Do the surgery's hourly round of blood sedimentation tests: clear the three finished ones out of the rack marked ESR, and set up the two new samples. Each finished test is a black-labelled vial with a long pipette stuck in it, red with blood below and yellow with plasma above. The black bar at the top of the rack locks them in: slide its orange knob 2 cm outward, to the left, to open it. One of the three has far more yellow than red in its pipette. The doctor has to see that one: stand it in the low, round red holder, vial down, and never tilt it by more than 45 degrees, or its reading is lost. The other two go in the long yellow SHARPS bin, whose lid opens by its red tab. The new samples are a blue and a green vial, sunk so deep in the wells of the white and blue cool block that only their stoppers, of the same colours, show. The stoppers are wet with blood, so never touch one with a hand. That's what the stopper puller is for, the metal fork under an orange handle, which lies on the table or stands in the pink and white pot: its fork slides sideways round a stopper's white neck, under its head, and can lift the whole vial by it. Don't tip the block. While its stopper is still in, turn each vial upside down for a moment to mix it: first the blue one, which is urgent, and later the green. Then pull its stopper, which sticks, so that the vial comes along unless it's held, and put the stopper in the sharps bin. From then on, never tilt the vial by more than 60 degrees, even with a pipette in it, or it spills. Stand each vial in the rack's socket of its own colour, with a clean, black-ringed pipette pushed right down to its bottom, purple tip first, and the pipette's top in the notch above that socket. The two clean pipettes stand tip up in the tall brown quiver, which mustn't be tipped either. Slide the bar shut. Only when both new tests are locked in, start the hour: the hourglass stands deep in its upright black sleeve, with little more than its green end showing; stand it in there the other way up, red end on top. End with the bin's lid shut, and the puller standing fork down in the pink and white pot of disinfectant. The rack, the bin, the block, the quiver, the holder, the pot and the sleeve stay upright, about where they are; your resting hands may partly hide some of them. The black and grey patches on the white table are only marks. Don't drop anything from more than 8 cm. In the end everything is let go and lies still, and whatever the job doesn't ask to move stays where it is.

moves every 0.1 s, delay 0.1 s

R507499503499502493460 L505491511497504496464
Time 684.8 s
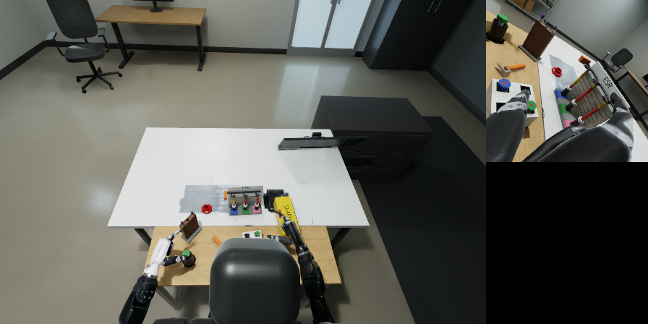C548 R532739368412521543523439576095e580772275 L437741346593518533482444581095e393752251

R516499506499504486460 L511483522493508492464
R514496504500502488485 L510482522496508495487
R515496505500502488500 L512480523496508495500
R516499506499503485500 L514480526493509493500
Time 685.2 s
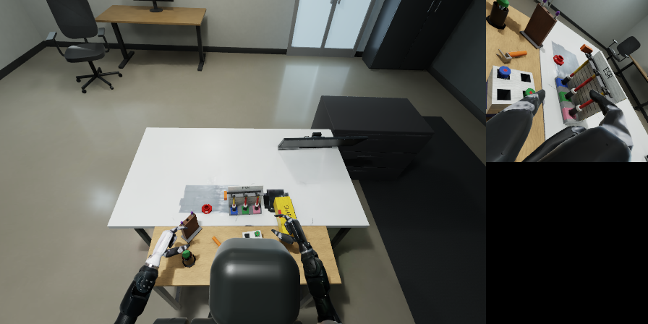C548 R536739370418536546516438577054e585770277 L441735353597510522485454587059e391751262

R514498505499503487500e506496509 L512481523495507495500
R512497504500503487500e500497510 L512480525496507496500
R511497505500503488500 L515482528493509495500
R508497504499502489500 L514483528494508496500
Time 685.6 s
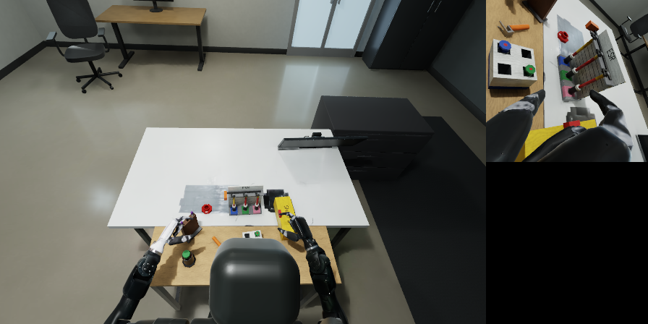C548 R541739372429551549508438578054e589767281 L446730363599503511491465593059e390749276

R509498504499502488500e500496512 L514483530494507497500
R510499505499503487500e496498512 L516487532492507498500e496479546
R509498506500503489500 L516487532492507498500e496476545
R505498505500502489500 L515492533492505502500
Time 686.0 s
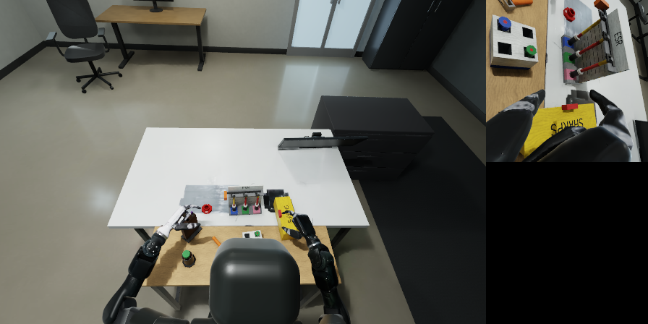C548 R546739374442564550501438579054e590765285 L452725374600499502498476597059e391745292

R506501505499503487500e496496514 L516497535492503504500
R506501504498503487500e492498514 L518499533492503504500
R504500505499502489500 L519503531493502504500e507478537
R501500505499501488500 L519507531494501505500e507477534
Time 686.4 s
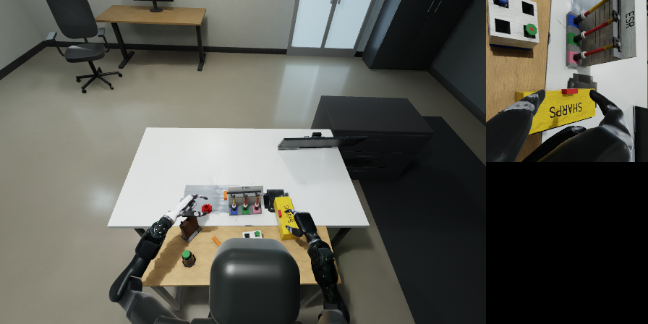C548 R549740376457574551494441580054e589763290 L458727387600503499502487599059e394738307

R502503504499502487500e491498514 L517510529494500507500
R504502505499502487500e485500513 L516511529495498507500
R501502505499502489500 L517515529496497507500
R499502505499502489500 L517517527496497507500e515485526
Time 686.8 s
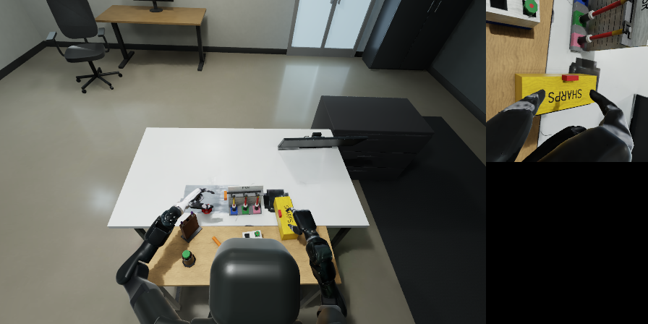C548 R552741378474582551487444582054e588762295 L464733398599513501500495600059e399732318

R499504505498502488500 L516518527496496508500e514483525
R500505505498502487500e480501513 L515518526497496509500
R501504505498502487500e475504511 L515518525497496508500
R497506506498503487500 L511511514498498505500
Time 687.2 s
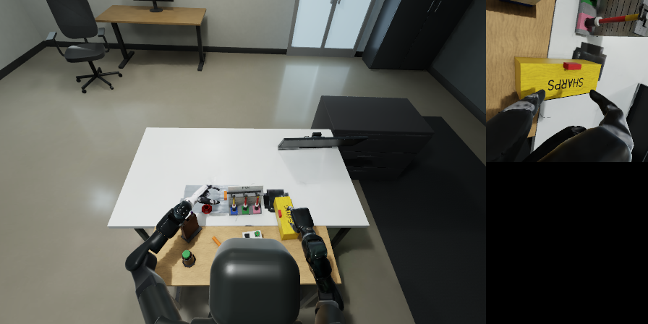C548 R554743379491586550480449584054e585761300 L470740407597522506494499600059e405729325

R496507507497504485500 L505502505
R495509507497503482500 L500498501e495486504
R495508508497503482500e481498513 L499499501e493484503
R494509507497503482500e478500511 L497499501
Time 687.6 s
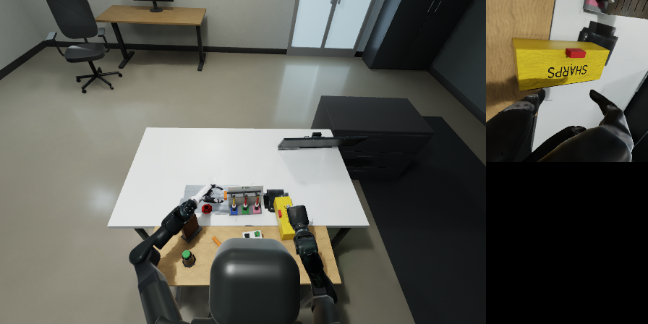C548 R556745383519586547475458587054e579760305 L473743409597524506493501600059e407726328

R491510507497503483500 L497498501
R490512507497502482500
R490514507496503482500 Le494486502
R489515506496503482500e468504502 Le494483503
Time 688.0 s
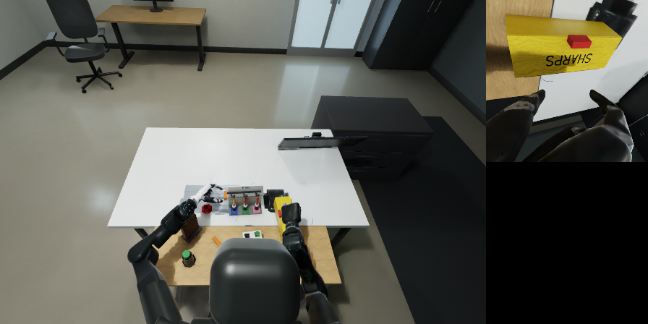C548 R556748386545579542471468590054e570760309 L472742409597524506493501600059e406723329

R487515506496503483500e470503502 L498499501
R484517506496503483500 L499497501
R483517507496503483500
R481517508496502482500 Le496486503
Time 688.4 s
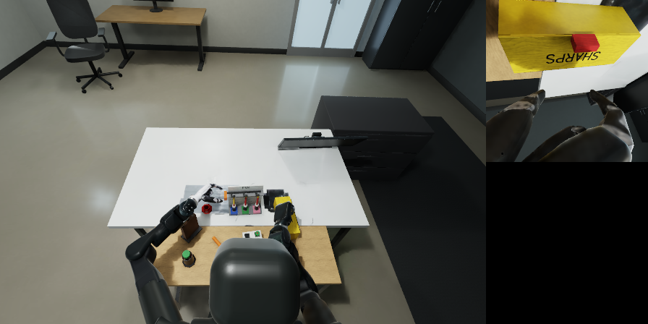C548 R554753389567567534472480594054e560761310 L472742409596526506493500600059e405719330

R481517508496502481500e468501498 Le496483503
R481517507497502483500e467502496 L498500501
R479519504496502488500 L499499501
R483516503496502490500
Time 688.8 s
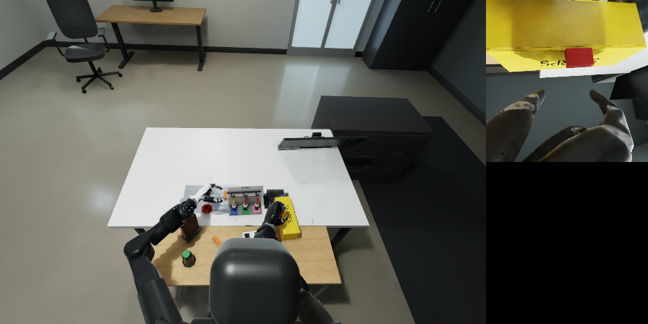C548 R549758392583549528474490596054e552760311 L472742409596526506493500600059e404716331

R489509503498501494500 Le498486503
R492507502499501495500 Le498484503
R494508502499501494500 L498499501
R492510502498501493500 L499498501
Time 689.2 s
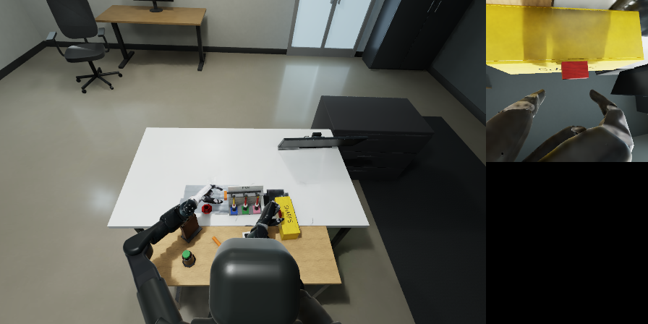C548 R547760393587542525476494597054e548759312 L472742409596526506494500600059e404714331

R492509502498501493500
R491508502498501494500
R493507502498501495500 Le499486503
R495505501498500497500 Le499487503
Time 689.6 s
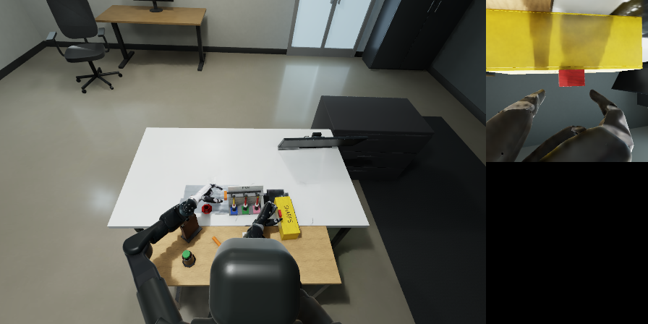C548 R545762394591534522477498597054e546758312 L472742409597524506493501600059e404712331

R497503500
R498502499 L499498501
R498503499
R498503498
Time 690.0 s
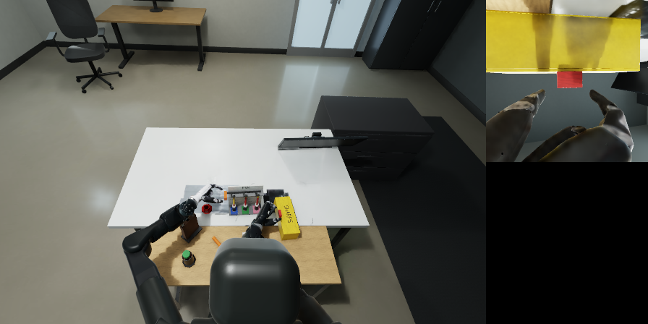C548 R545763395592534522477498597054e545758313 L472742409597525506494500600059e404710332

R499502499
hold
hold
hold
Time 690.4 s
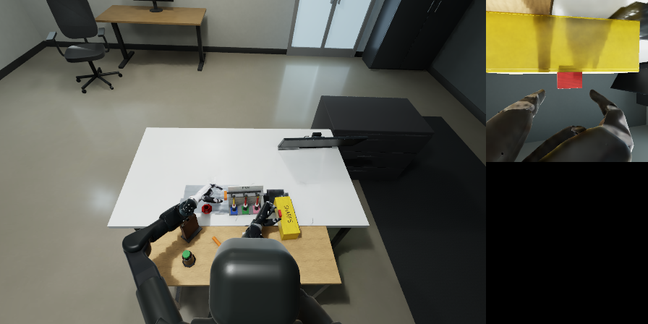C548 R544763394592534522477499597054e545758313 L472742409596526506494500600059e404710332

hold
R503505501499494503500 L506503502
R505509503498489505500 L511506503500499500500
R515511504499492504500 L516506503
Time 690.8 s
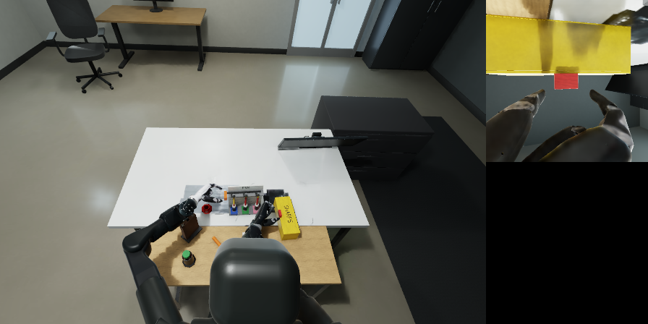C548 R541763396587538531467498595054e547759312 L472742411596525509491499600059e405710333

R525512505 L519507501
R519508503 L513505500e508497506
R510504501 L506503499e504494504
R503502500499500500465 L502501500500500501472
